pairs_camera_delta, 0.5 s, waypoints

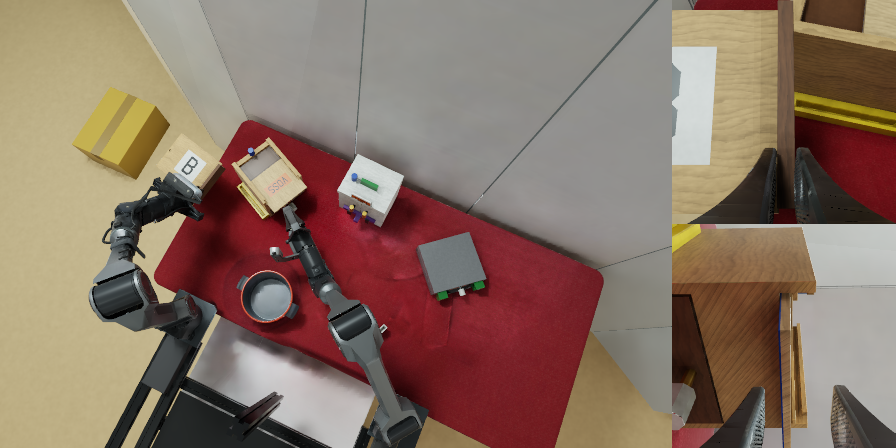R -136 -32 1234, -44 -86 25, -2 -27 -96, 31. L -379 -89 1194, 45 -35 82, 79 59 -17, 8. Camera 1290, -1 -27 -96

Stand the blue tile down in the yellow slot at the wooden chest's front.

R: position x=-13 y=-31 z=+14 grip=-1 | L: position x=+0 y=+0 z=+0 rotation rx=+0.0 ry=-0.1 rz=+0.0 grip=-8
